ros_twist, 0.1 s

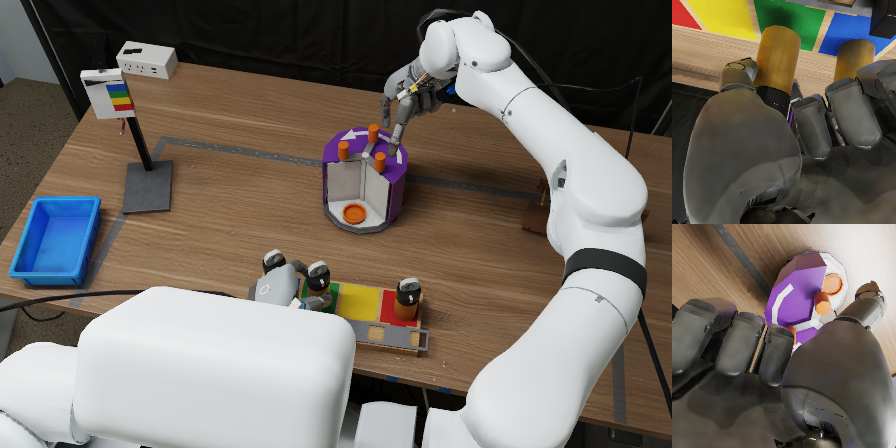R 651 -77 238, -32 1 -95, -94 -16 31, 94, tips -35 -103 244, -34 -217 244, -3 -139 141, 17 -141 135, 35 -148 125. L 393 30 92, 43 -38 -82, 65 76 -1, 38, tips -62 142 224, -62 193 226, -30 149 127, -9 151 124, 10 157 116. Camera -168 -104 1093, 58 10 -81, 17 -98 0

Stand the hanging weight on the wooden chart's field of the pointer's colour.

right_twist: {linear: {x: 0.000, y: 0.000, z: 0.000}, angular: {x: 0.00, y: 0.00, z: 0.00}}
right_gripper: {position: 0.095}
right_thumb: {thumb_x: 0.000, thumb_y: 0.000, thumb_z: 0.000}
right_index: {index_x: 0.000, index_y: 0.000, index_z: 0.000}
right_middle: {middle_x: 0.000, middle_y: 0.000, middle_z: 0.000}
right_ring: {ring_x: 0.000, ring_y: 0.000, ring_z: 0.000}
right_little: {little_x: 0.000, little_y: 0.000, little_z: 0.000}
left_twist: {linear: {x: 0.001, y: -0.007, z: -0.016}, angular: {x: 0.00, y: 0.00, z: 0.00}}
left_gripper: {position: 0.000}
left_thumb: {thumb_x: 0.000, thumb_y: 0.000, thumb_z: 0.000}
left_index: {index_x: 0.000, index_y: 0.000, index_z: 0.000}
left_middle: {middle_x: 0.000, middle_y: 0.000, middle_z: 0.000}
left_ring: {ring_x: 0.000, ring_y: 0.000, ring_z: 0.000}
left_little: {little_x: 0.000, little_y: 0.000, little_z: 0.000}
